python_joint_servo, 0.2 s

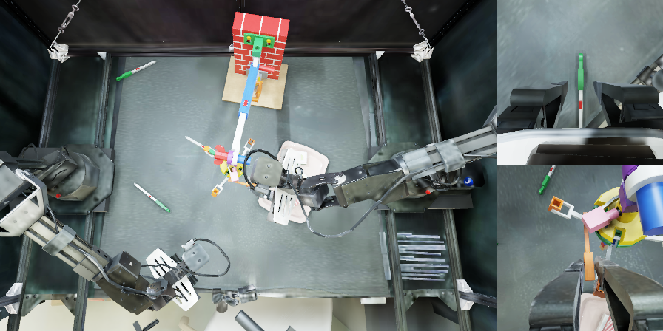R joints 16 -8 27 -40 35 57, -52 -28 215, 17 70 -69, 97 -24 0, 8. L joints -44 18 14 20 57 -98, -243 142 54, 18 -22 -96, -75 -66 1, 29. Camera -165 -10 877, 23 -1 -97, -1 -100 1
right.servo_j([0.282, -0.139, 0.465, -0.696, 0.615, 0.994])
right.gripper.move(0.008)
left.servo_j([-0.776, 0.308, 0.252, 0.352, 0.987, -1.704])
left.gripper.move(0.029)

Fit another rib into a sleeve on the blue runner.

right.gripper.move(0.000)
left.servo_j([-0.770, 0.328, 0.253, 0.354, 0.975, -1.709])
left.gripper.move(0.030)
